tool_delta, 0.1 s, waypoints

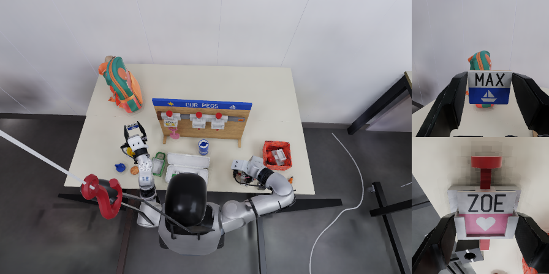R 210 1035 325, -1 100 0, 32 1 95, 56. L -297 811 466, -37 -23 90, 92 0 38, 47. Camera 1069, 1 89 46, 100 -1 0

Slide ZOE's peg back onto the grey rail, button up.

R500500500500500500459 L500500499500500500455
